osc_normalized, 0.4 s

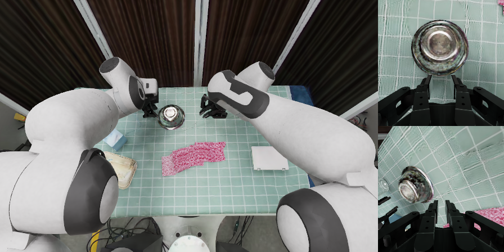R 612 5 114, -7 51 -86, -38 -81 -45, 13. L 615 230 80, 5 -25 -97, -98 -20 0, 30. Camera 212 16 896, 39 6 -92, 12 -99 -1

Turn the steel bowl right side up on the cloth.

[0.111, 0.288, -0.030, 0.040, -0.137, 0.274, 0.97, 0.003, 0.001, 0.002, 0.000, 0.000, 0.000, 0.30]
